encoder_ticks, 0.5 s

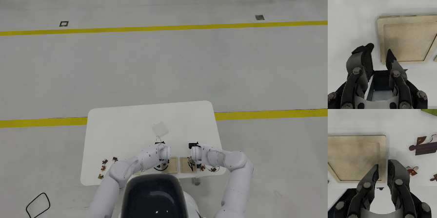R joints -16 -59 -44 -70 45 27 27, 388 -255 14, 0 0 -100, -5 -100 0, 15. L joints 26 -100 27 -41 -33 41 -42, 401 -24 40, 0 2 -100, -7 -100 -2, 19. Camera 27 -28 1445, 50 -2 -87, -7 -100 -1
1868,1374,1549,1255,2555,2353,2359,15,2349,909,2353,1582,1669,2516,1570,19

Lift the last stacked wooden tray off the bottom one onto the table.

1868,1374,1549,1255,2555,2353,2359,16,2374,889,2348,1627,1666,2516,1579,19
